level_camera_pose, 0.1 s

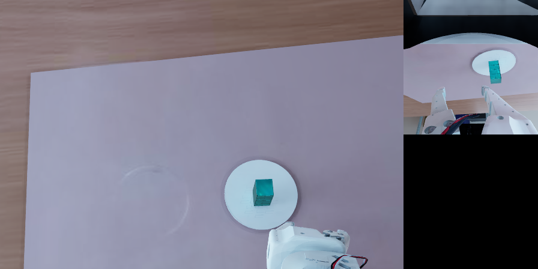R 109 558 145, 10 83 55, -99 1 17, 43. Camera 647, 0 91 42, 100 0 0
R527639286510583555401501517043

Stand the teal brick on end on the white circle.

done
